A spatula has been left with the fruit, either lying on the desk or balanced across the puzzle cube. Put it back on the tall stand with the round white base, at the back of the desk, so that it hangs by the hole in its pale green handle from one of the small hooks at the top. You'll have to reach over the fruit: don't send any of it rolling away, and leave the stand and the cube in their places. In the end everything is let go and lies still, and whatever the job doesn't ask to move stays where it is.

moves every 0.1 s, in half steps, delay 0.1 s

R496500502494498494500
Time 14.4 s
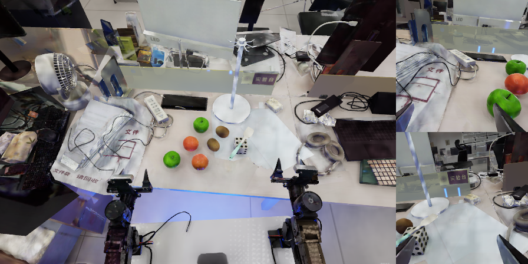C558 R586691338502503600599511497088 L435694331501511599600498499088

R492498504489496485500
R482494509475486467500
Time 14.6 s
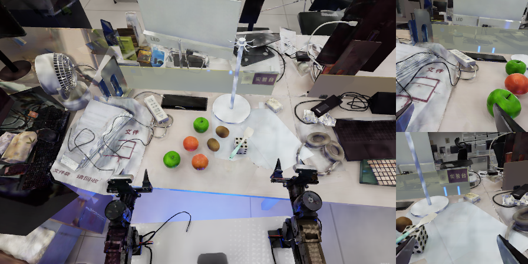C558 R586691338502506600600509498088 L435694331501511599600498499088

R475492515466480450500
R461494518457466436491
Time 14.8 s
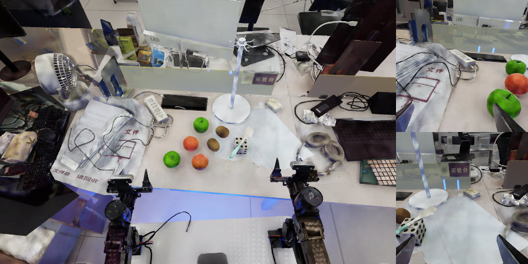C558 R585690339499515599600498501088 L435694331501511599600498499088

R455500520453458426491
R449504520453448424490
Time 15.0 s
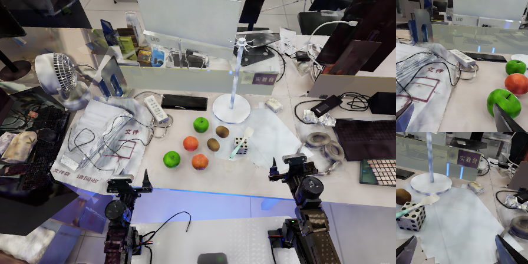C558 R581689341493530595597479513083 L435694331501511599600498499088

R447508518453444426495
R445510517455436430492
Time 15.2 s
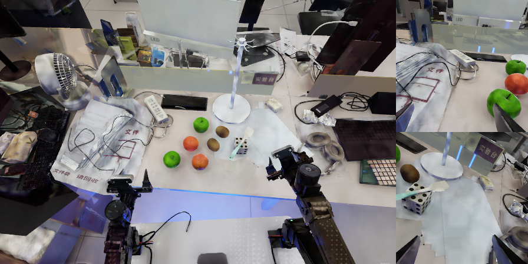C558 R576689343487546588586462533077 L435694331501511599600498499088

R445514517457432434495
R441518517459426440492
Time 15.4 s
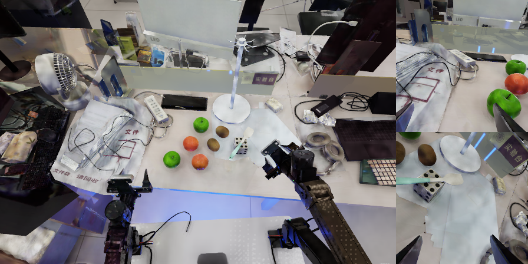C558 R571690346482562576568452555073 L435694331501511599600498499088

R439520515459422444494
R437522517460416450491
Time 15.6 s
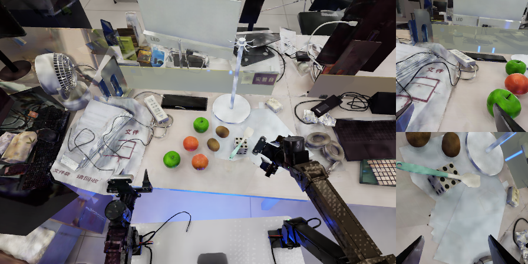C558 R565692349479575562544450575068 L435694331501511599600498499088

R437526515460412456493
R437534515462410464490
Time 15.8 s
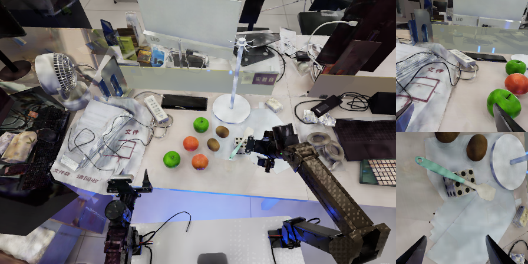C558 R559694352477586546515456589063 L435694331501511599600498499088

R437538515459408468493
R439544519459404476490
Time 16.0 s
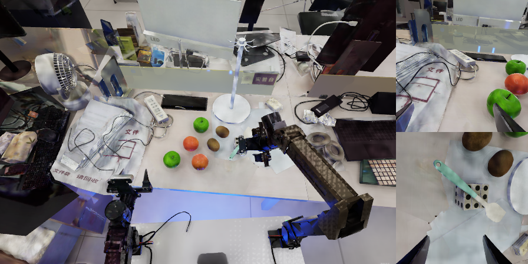C558 R553697355477593529486468594057 L435694331501511599600498499088

R441550519457404482492
R453554516458412490490
